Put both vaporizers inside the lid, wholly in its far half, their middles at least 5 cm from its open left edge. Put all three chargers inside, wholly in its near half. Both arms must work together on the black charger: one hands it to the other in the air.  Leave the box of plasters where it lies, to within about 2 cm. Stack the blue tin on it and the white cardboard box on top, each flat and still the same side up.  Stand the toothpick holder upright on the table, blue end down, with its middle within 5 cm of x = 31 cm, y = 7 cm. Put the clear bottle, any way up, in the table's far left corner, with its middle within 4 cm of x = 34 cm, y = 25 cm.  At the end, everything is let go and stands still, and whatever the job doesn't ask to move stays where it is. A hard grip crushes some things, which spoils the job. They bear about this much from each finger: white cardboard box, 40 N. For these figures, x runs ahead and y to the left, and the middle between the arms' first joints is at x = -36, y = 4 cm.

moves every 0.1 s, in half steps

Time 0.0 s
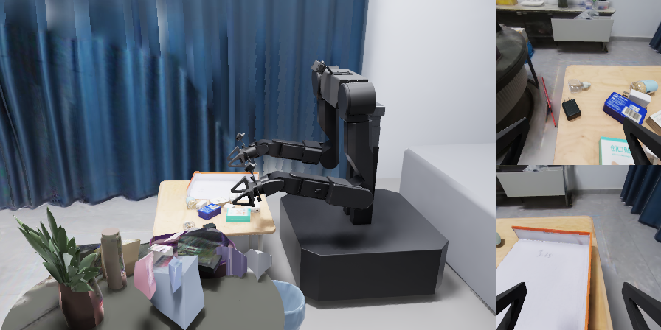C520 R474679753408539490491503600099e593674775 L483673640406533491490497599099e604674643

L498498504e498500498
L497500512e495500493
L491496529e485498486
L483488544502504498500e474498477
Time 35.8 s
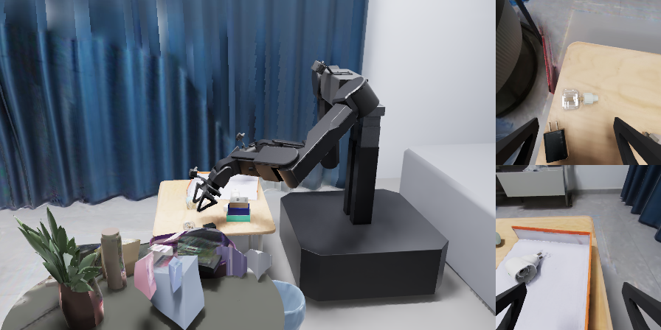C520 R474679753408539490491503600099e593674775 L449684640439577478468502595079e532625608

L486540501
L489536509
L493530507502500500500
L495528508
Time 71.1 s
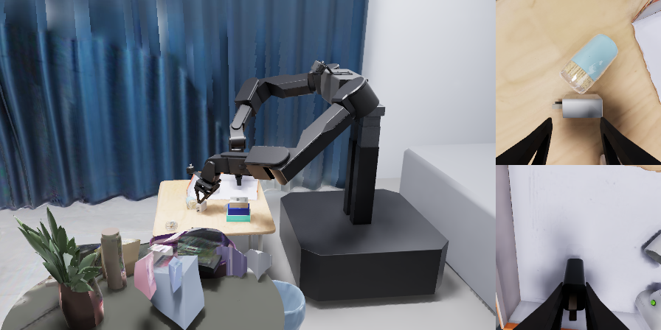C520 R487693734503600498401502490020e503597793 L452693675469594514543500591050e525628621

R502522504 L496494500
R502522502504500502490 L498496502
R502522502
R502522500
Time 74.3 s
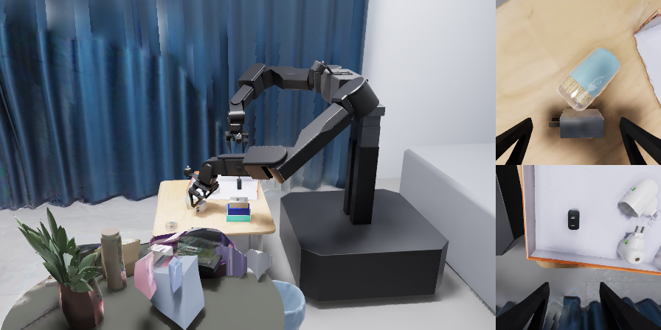C520 R485666747501600501401501489051e510580809 L448696677467593515542500591092e524629625

R496462560 L507532493
R500474538 L509526493
R499478530 L509526495
R501480528 L509526495
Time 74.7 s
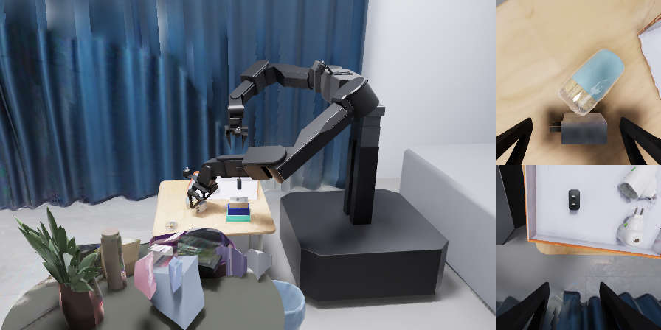C520 R485662754501600501401501489051e515577814 L447697677467593515542500591092e523629626

R498478534 L511526495
R499480532 L511524495
R499484526 L511524495
R498486520 L511524495
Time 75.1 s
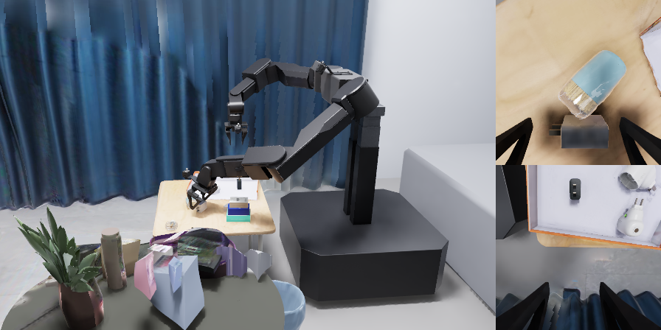C520 R484659758501600501401501488051e517576817 L446698677467593515542500591092e523629627

R500488520 L511524495
R500488520 L513524493
R499486524 L513522495
R498488520 L513522495
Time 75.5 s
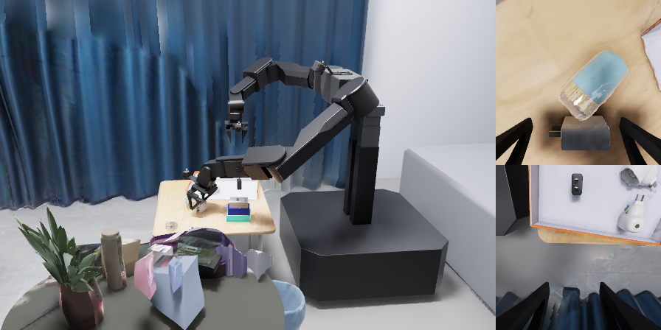C520 R485658761501600501401501488051e519575818 L446699677467593515542500591092e523629627

R498492516 L513522495
R499494510 L513522495
R499494510 L513520495
R499494510 L510516499
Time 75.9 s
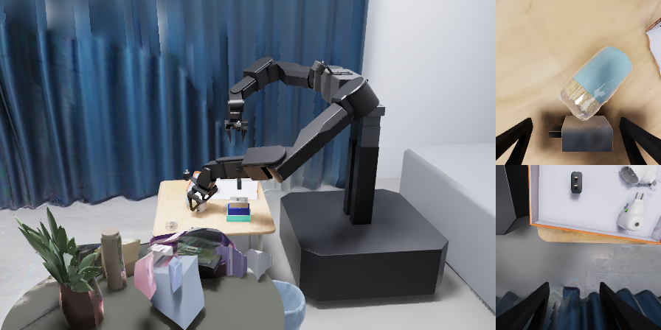C520 R485657761501600501401501488051e519575819 L447700677468593514542501591092e523630628

R499494510 L508512499
R499496508 L502504498
L500500500
hold
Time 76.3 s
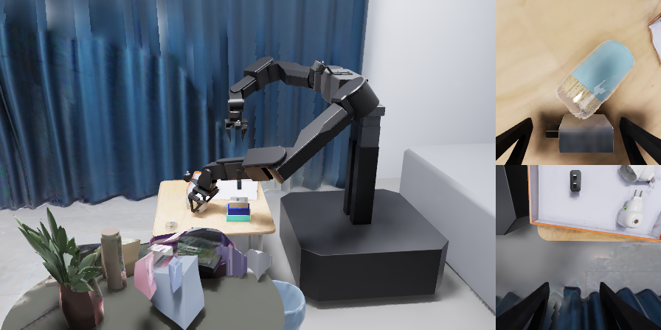C520 R484657762501600500401501489051e520574820 L448701676468594514542501591092e523630628

hold
L500500500500500500494
L500500500500500500494
L500500500500500500488
L500500500500500500488
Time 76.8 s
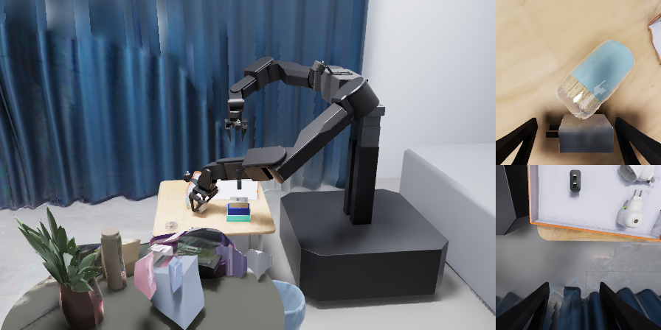C520 R484657762501600500401501489051e520574820 L448701676468594514542501591078e523630628

L500500500500500500488
L500500500500500500488
L500500500500500500488
L500500500500500500488
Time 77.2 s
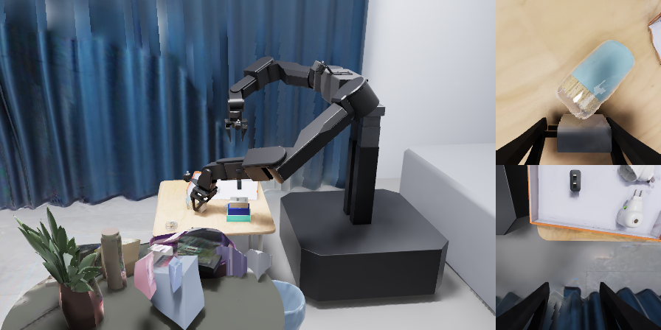C520 R484657762501600500401501489051e520574820 L448701676468594514542501591061e523630628

L500500500500500500488
L500500500500500500494
L500500500500500500494
L500474500500500500494
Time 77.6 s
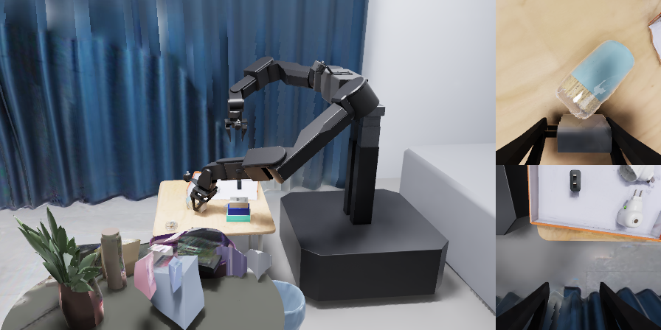C520 R484657762501600500401501489051e520574820 L448701676469594514542501591060e523630627

L500446500500500500504
L498424504
L492418499501502506500
L493426507501504506500
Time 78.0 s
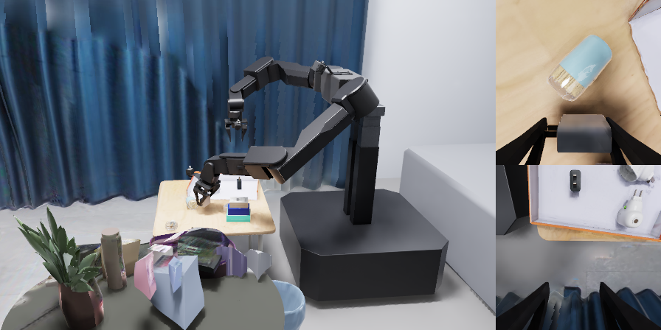C520 R484657762501600500401501489052e520574820 L451695679472595513543500590060e524629625

L502436522503506508500
L518458542503510506500
L531476548502512504500
L537488550502512504500
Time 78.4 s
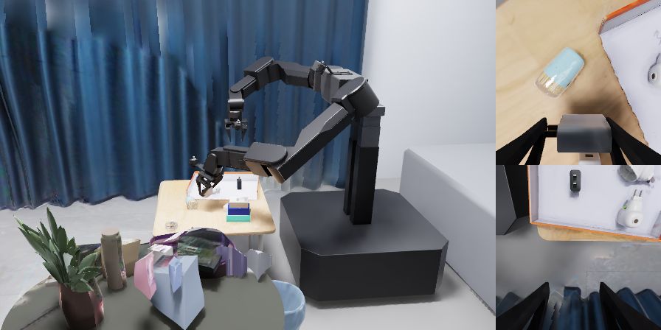C520 R484657762501600500401501489052e520574820 L454688686469594515547501588060e524629625

L546502557502514502500
L552510560500514500500
L549506566502516500500
L549498572504518500500
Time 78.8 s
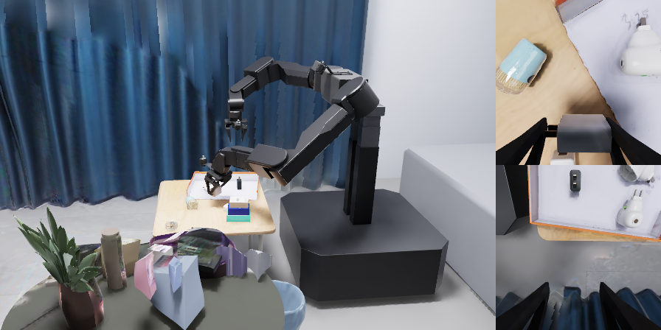C520 R484657762501600500401501489052e520574820 L463691695471594517553501584060e525632627

L547500567502516500500
L551504566502516500500
L553506570504516500500
L546504561504514500500
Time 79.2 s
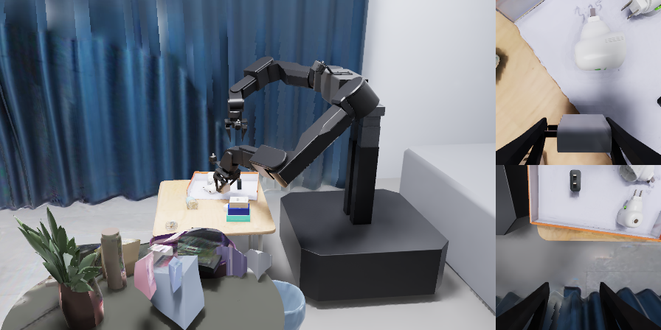C520 R484657762501600500401501489052e520574820 L471693706473594520561501579060e526635632

L541506553502512500500
L533506546502510502500
L532508542502508500500
L528508535502508500500
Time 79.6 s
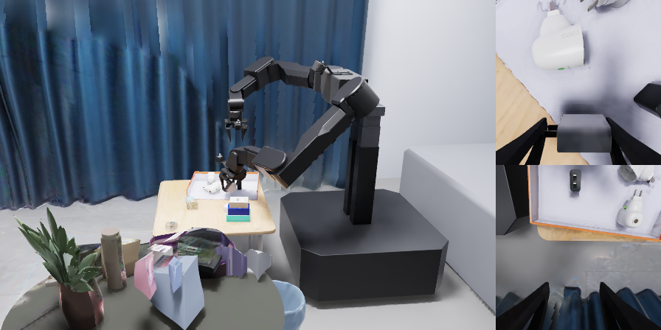C520 R484657762501600500401501489052e520574820 L477696713474594521565501576060e526638636

L516500522502506500500
L509504513
L505510509
L507514509
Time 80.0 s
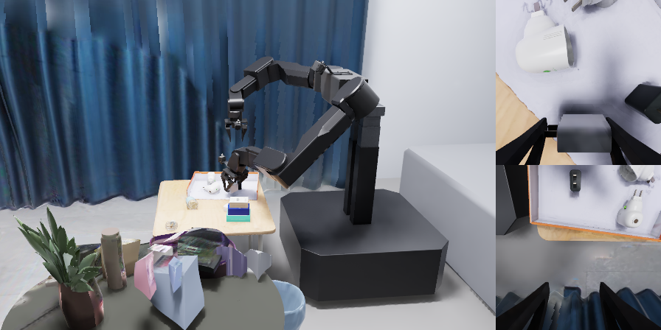C520 R484657762501600500401501489052e520574820 L479697716474594523566500575060e526639637

L507518507
L504516502
L502516502
L502514502500502500500
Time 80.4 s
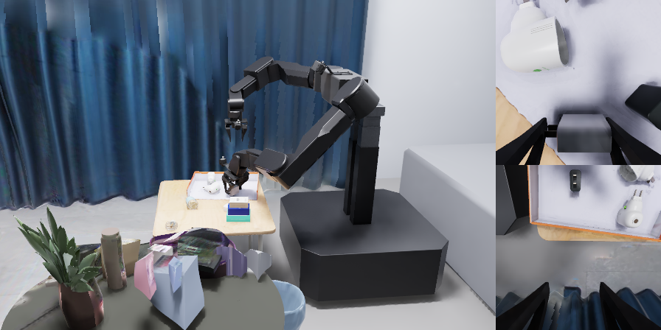C520 R484657762501600500401501489052e520574820 L479700717474594523566500575060e527640638

L502510502
L502504500
hold
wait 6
L502502500500500500522
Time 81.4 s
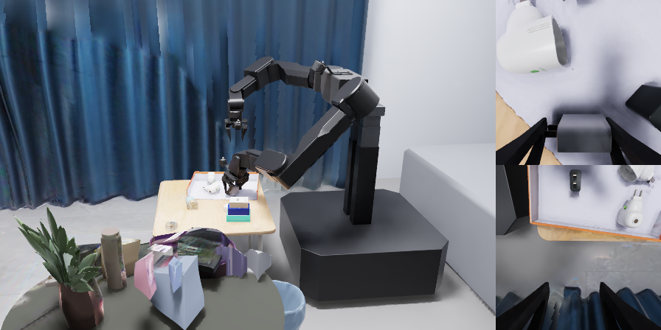C520 R484657762501600500401501489052e520574820 L479701717474594523567500575063e527641638

L502502500500500500522
L500502500500500500515
L494496499
L494494499
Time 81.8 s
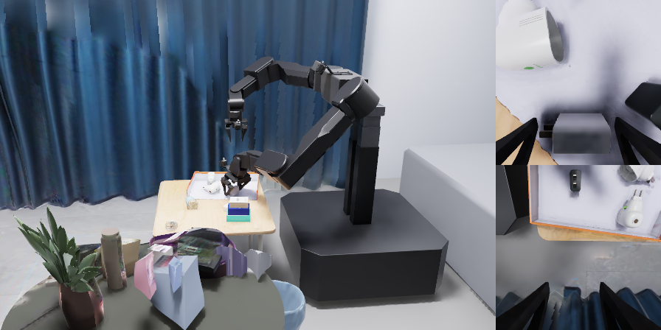C520 R484657762501600500401501489052e520574820 L480702717475594523567500574081e527641638

L494494499
L494494499
L498468496
L505442490
L507426493504504504500
L496420483503504508500
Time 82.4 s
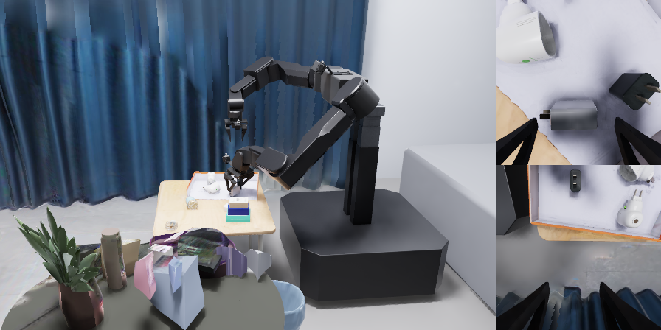C520 R484657762501600500401501489052e520574820 L484695717476595523568499574081e527640636

L477434467505506511500
L470448463509512511500
L456466445509512513500
L446474436508514515500
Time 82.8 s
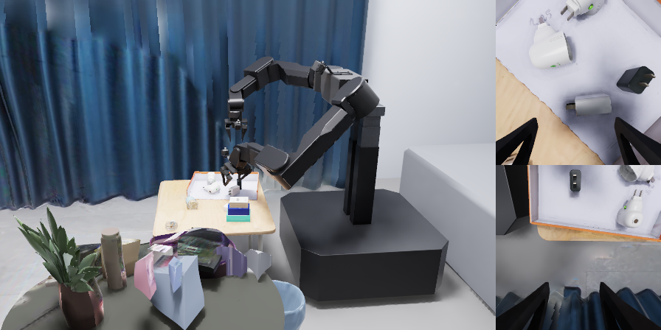C520 R484657762501600500401501489052e520574820 L480688712473591531575500566081e527635627

L443480434508516515500
L435486429506514517500
L434490423506512519500
L436492423506514519500
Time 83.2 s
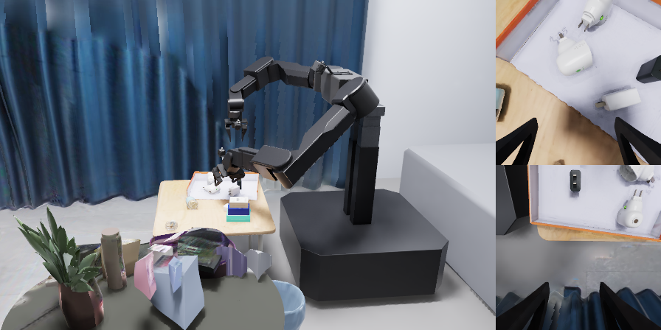C520 R484657762501600500401501489052e520574820 L471686703469584544585504553081e528630618

L436492421506514521500
L434492421506514523500
L436492419504512521500
L436494419504512521500
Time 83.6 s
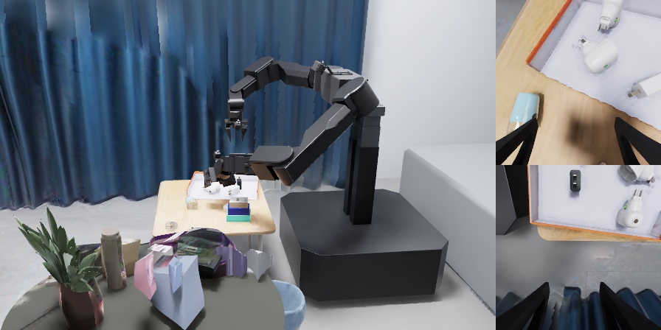C520 R484657762501600500401501489052e520574820 L461685693463574556590514540081e528624613

L434496419504512523500
L434498417502508520500
L444498424500504516500
L447502434499502514500
